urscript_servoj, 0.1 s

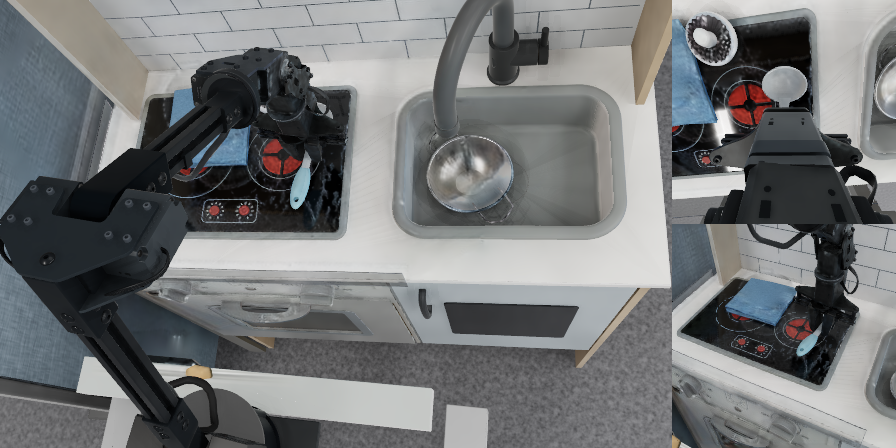R joints -7 21 17 3 54 -5, 325 -34 102, -3 2 -100, -8 -100 -1, 10. Camera 12 -250 757, 32 24 -92, 12 -97 -21
servoj([-0.1145, 0.3578, 0.2990, 0.0496, 0.9350, -0.0786])
rq_move(208)

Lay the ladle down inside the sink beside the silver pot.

servoj([-0.1157, 0.3303, 0.2921, 0.0458, 0.9394, -0.0759])
rq_move(255)
